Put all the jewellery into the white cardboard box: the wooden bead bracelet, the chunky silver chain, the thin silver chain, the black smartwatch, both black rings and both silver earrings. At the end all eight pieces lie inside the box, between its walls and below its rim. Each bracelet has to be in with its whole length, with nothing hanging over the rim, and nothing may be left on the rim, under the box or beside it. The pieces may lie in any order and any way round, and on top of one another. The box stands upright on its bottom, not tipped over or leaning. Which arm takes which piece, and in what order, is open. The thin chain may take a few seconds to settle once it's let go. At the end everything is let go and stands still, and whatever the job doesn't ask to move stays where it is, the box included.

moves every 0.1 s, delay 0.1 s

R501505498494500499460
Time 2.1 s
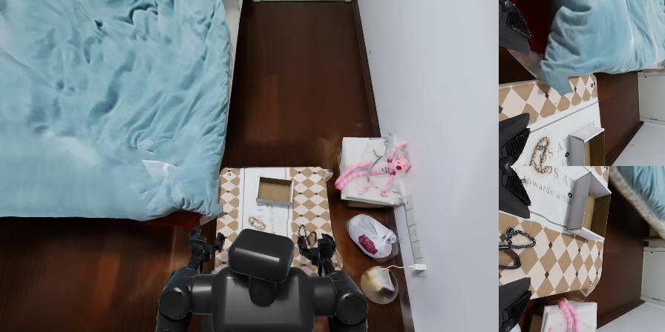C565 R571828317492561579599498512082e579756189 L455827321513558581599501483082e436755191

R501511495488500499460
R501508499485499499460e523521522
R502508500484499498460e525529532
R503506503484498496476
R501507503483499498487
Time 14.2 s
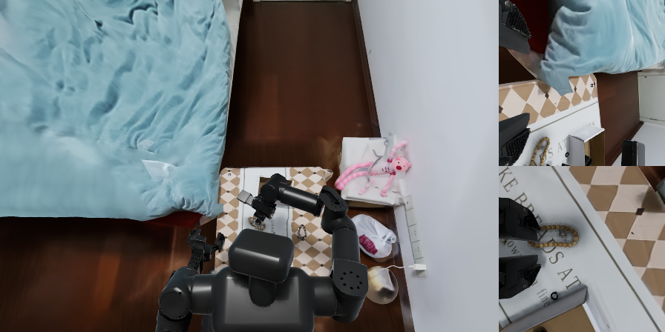C565 R514850335499600500553500585021e575751314 L455827321513558581599501483082e436755191

R494508488499495500500
R496507490499496499500e495495503
R497506491500497499500e496493504
R499504495501497499500
R500505494500497499500
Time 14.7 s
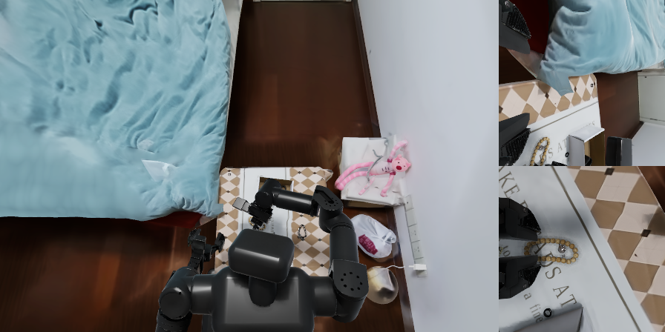C565 R512853330500600500547500588021e572750315 L455827321513558581599501483082e436755191

R497504494499497500500
R498504494499497500500
R500503496
R501502497
R501501498
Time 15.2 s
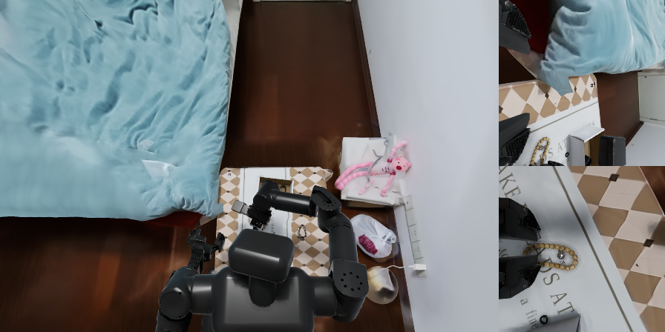C565 R510854328500600499543501590021e571750315 L455827321513558581599501483082e436755191

R501501499
R501501499
R501501499
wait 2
R501506501
R501511502
R501510501
R500508500
R500507501
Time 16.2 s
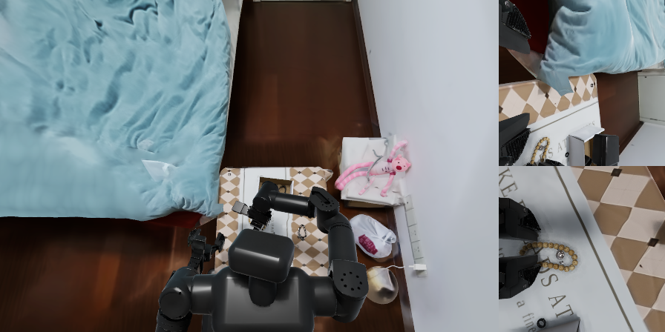C565 R511857329500600499543501590021e570751314 L455827321513558581599501483082e436755191

R500508500
R500508500
R500505500
R500503500
R501505500
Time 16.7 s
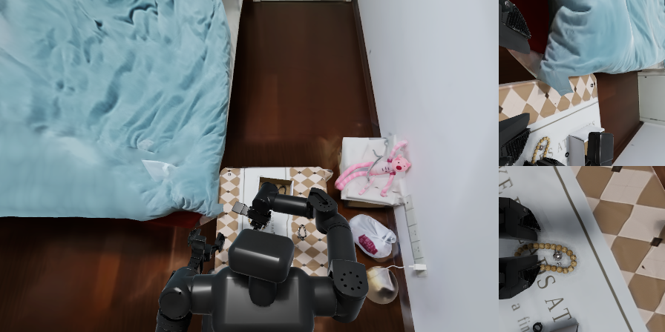C565 R511860329500600499543501590022e569752314 L455827321513558581599501483082e436755191

R501505501
R501504501
R501504501
R501504501
R501504501
R501504501
R501504501
R501504501
R501504501
R501504501
R501504501
R501504501
R501504501
R501502501501501500494
R501500501501501500494
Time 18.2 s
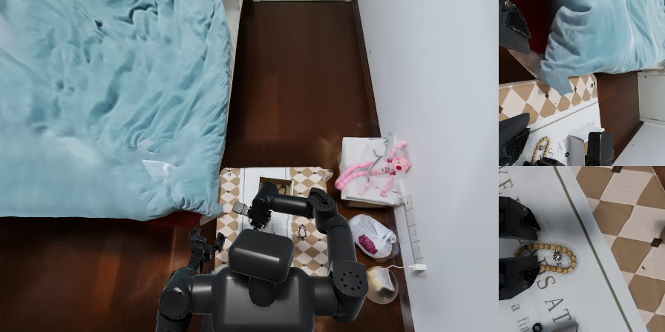C565 R511860329500600499543501590022e569752314 L455827321513558581599501483082e436755191

R501500500501500500488
R500500499500500500489
R500501499500501500491
R501501501500501500493
R501501501500500500494
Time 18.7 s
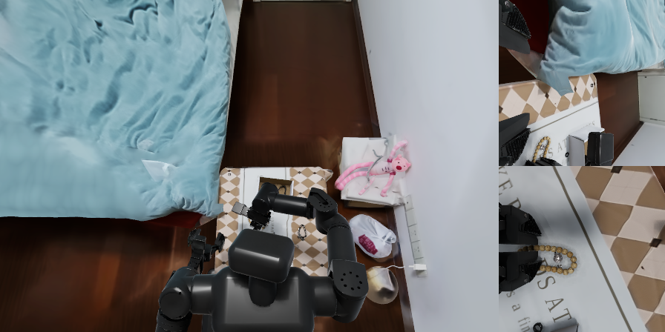C565 R510859328500600499543501590009e569752314 L455827321513558581599501483082e436755191

R502501502500500500495
R502501501500500500495
R501501501500501500504
R501501501
R501501502
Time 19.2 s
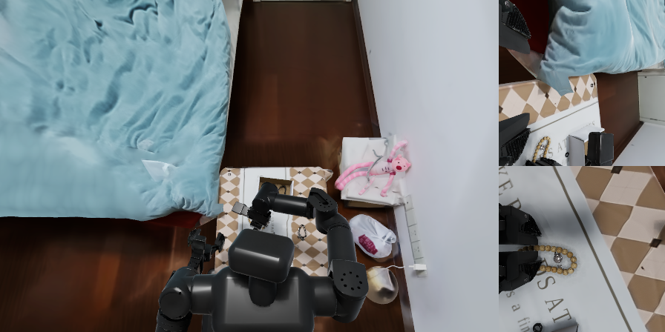C565 R510859328500600499543501590008e570752314 L455827321513558581599501483082e436755191

R501501501
R501501501
R501501501
R501501501
R501501501
R502491502
R502480502
R501463506
R500452510501501501500
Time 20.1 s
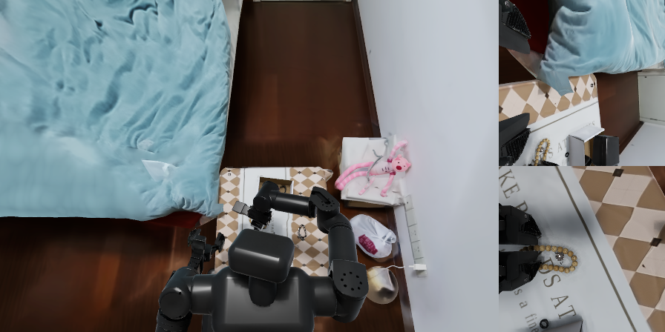C565 R512853328501600498544502590008e572749315 L455827321513558581599501483082e436755191

R502447518502503501500
R504446522502504501500
R506449529503505501500e511462514
R508452533503506501500e510458513
R513457539503507500500
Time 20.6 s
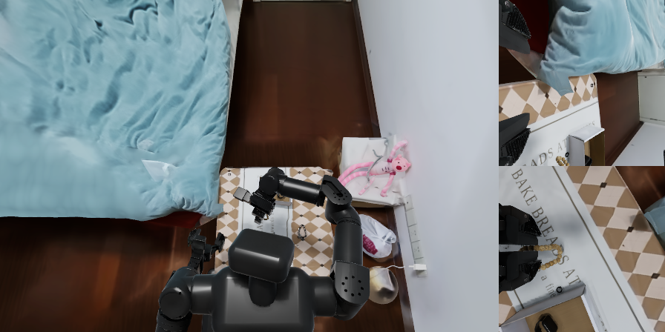C565 R514827337499600499550501586008e577736320 L455827321513558581599501483082e436755191

R515462543502507500500
R514472541502506500500
R511480539502506501500e497474505
R510489535501505501500e494477505
R513493538502505500500
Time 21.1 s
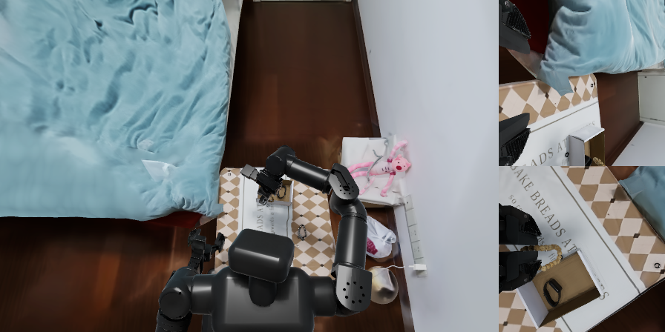C565 R520816357498600502559500581008e577724323 L455827321513558581599501483082e436755191

R512503534501505500500
R510509531501505500500
R507518525501505500500e485499502
R506527520500505500500e485504501
R507532515501504499500
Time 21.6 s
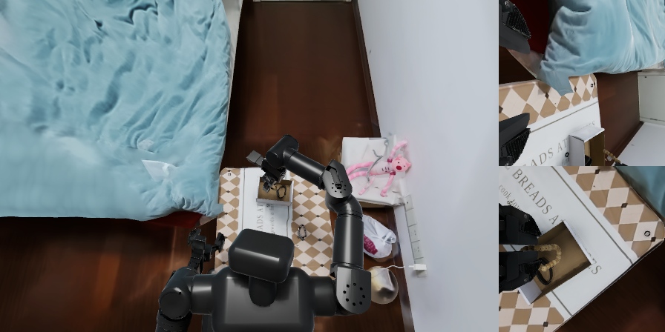C565 R524823371498600503565499576008e571723324 L455827321513558581599501483082e436755191

R505534509501505500500
R503537503500504501500
R501537502500504501500
R500523500
R500520499
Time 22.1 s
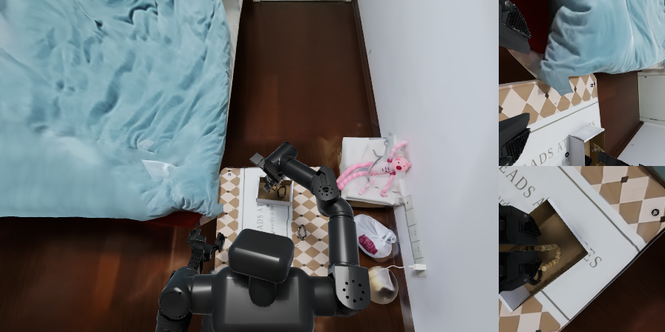C565 R526839373498600504570498571008e565731323 L455827321513558581599501483082e436755191

R500520502500502500500
R500523498
R500513499
R500510500
R499511501e496511496
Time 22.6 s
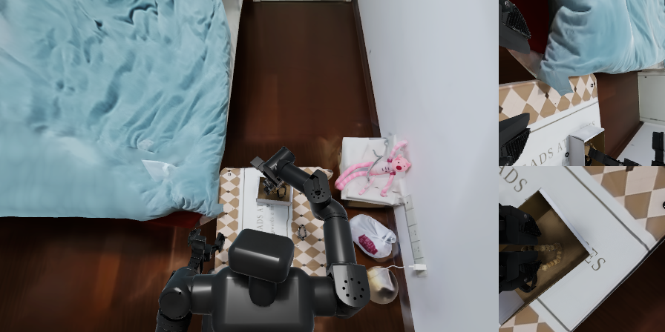C565 R526847374498600505571498570008e561736321 L455827321513558581599501483082e436755191

R499512499e496512496
R496510496
R497507499
R499507500
R499507500
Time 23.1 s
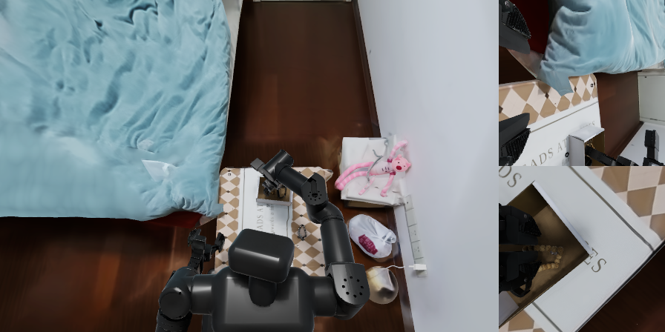C565 R526852374498600505571498570008e559740320 L455827321513558581599501483082e436755191

R499507500
R497504500
R496501499
R496500499
R497500499
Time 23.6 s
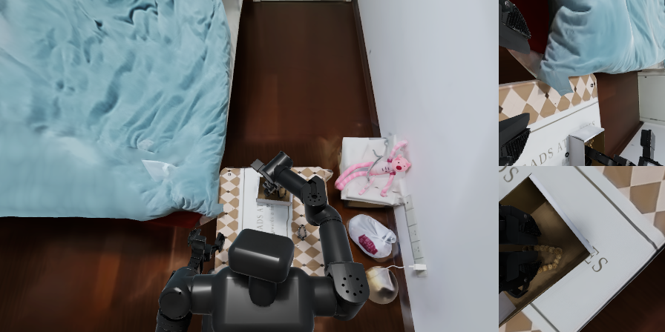C565 R527854374499600505571497570008e558742319 L455827321513558581599501483082e436755191

R497500499
R497499499
hold
hold
hold
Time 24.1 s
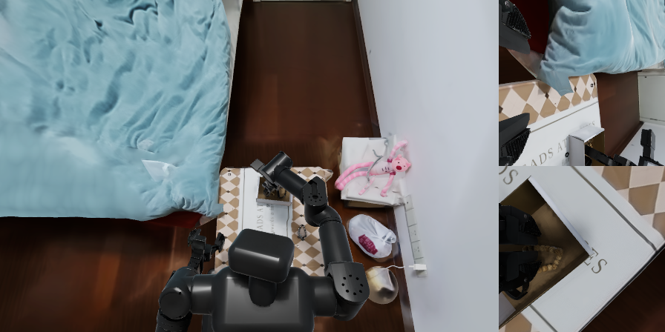C565 R526853374498600505571498570008e558743318 L455827321513558581599501483082e436755191

hold
R500499500500501500514
R500499500500501500514
R500497500500500500512
R501496500500500500505
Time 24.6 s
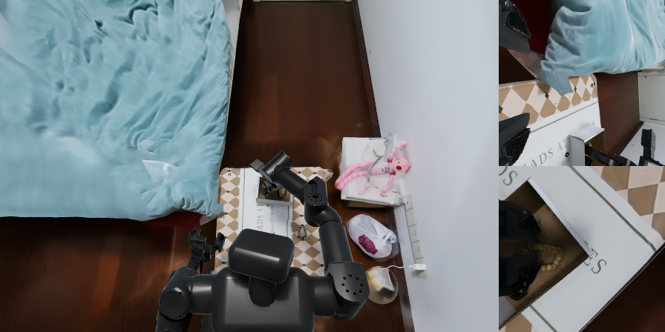C565 R526853374498600504571498570020e560742319 L455827321513558581599501483082e436755191

R503484499
R507472497501502500500
R512466490501504500500
R515466482500506501500
R517473478499507501500
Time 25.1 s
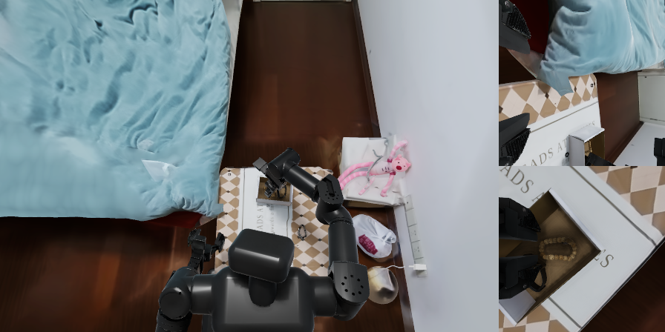C565 R531841369499600505575498566021e573741319 L455827321513558581599501483082e436755191

R518479477499507501500
R520489475499507501500
R524497474499508501500e541504485
R523505473499508500500e539503483
R526510474500508499500
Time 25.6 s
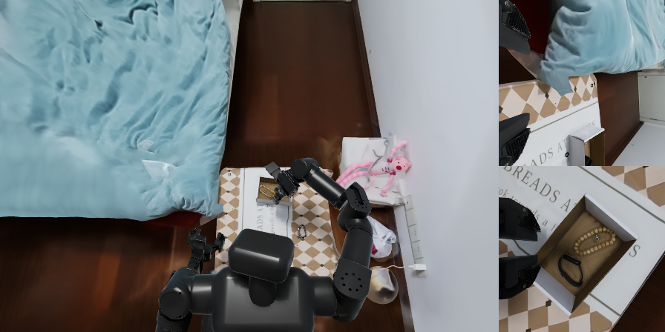C565 R542836356499600503584499554021e593745312 L455827321513558581599501483082e436755191

R523513472499508500500
R523514472499508500500
R521513473499508500500
R523513473499509500500
R523513473499509500500
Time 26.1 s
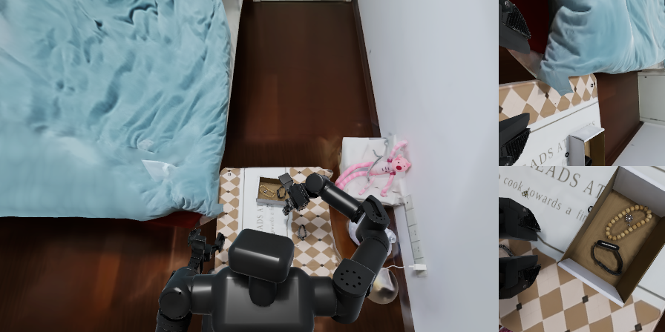C565 R553843343499600502591500541021e608748301 L455827321513558581599501483082e436755191

R522513473499508500500
R521514473499508500500
R521513476499507500500
R514508484499504500500
R511506487499503500500
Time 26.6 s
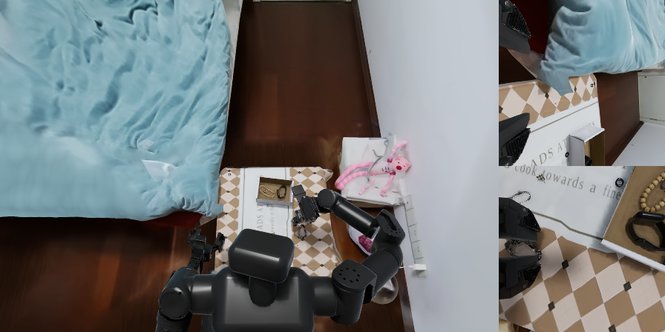C565 R563850331499600500596501529021e618750290 L455827321513558581599501483082e436755191

R510505489500503500500
R513506488500503499500
R509505490
R507504492500502500500
R506503494
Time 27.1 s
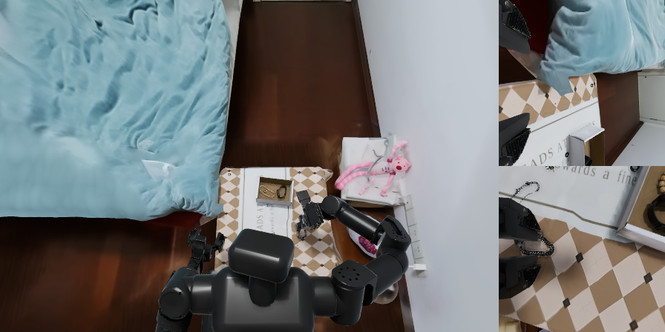C565 R567853326499600499597501525021e622749286 L455827321513558581599501483082e436755191

R506502495
R506502496500501500500
R507502496500502499500
R506502496
R504501497
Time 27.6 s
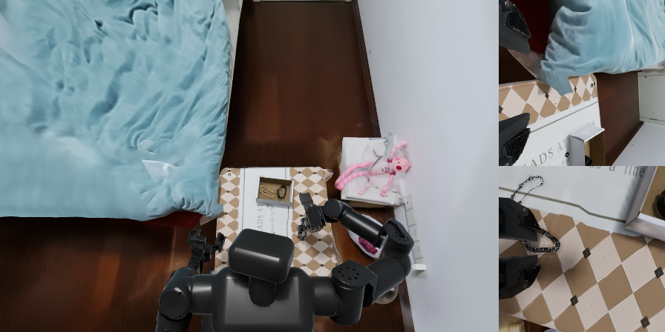C565 R569854324500600499597501523021e623749284 L455827321513558581599501483082e436755191

R503500499
R502499500
R502499500
R502499500
hold
hold
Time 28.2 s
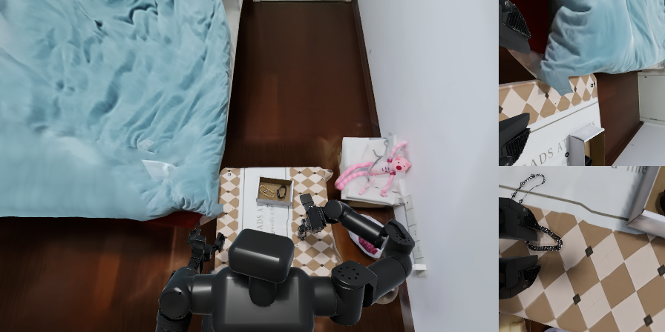C565 R570854323500600499597500523021e623749283 L455827321513558581599501483082e436755191

hold
R501506501
R501510501
R500511500
R499510498
R499509498
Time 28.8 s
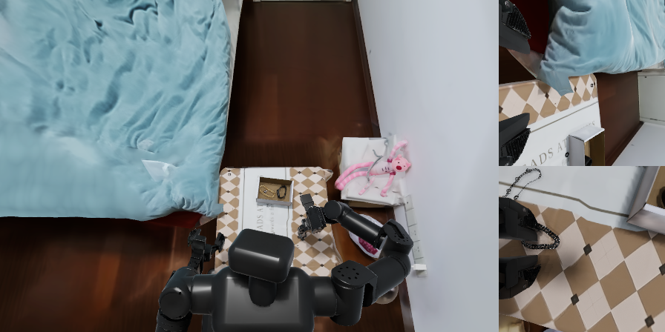C565 R570857324500600500597500523021e623750283 L455827321513558581599501483082e436755191

R499508499
R499506499
R499506499
R499506499
R499505498
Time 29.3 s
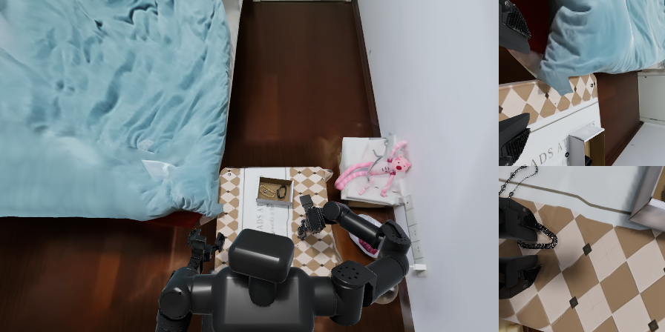C565 R571860324500600500597500523021e622751283 L455827321513558581599501483082e436755191

R499505498
R499504499
R499504499
R499504498
R499504498
R499504498
R499504498
R499504498
R499504498
R499504498
R499504498
R499504498
R499504498
R499502498500500500494
R499499498500500500494
R499499499500500500489
R500499499499500500490
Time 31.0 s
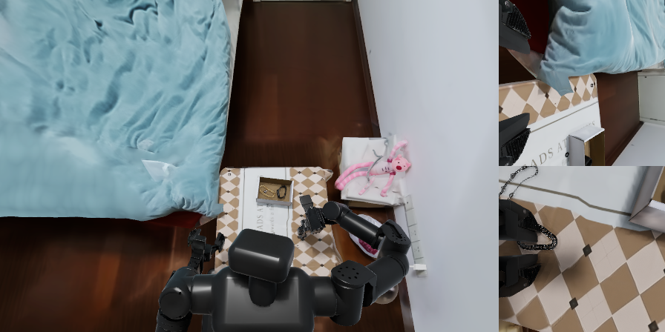C565 R570859324500600500597500523016e622751283 L455827321513558581599501483082e436755191

R500500499499500500491
R501500501500500500493
R500500501500500500495
R500500500500500500495
R500500500500500500495
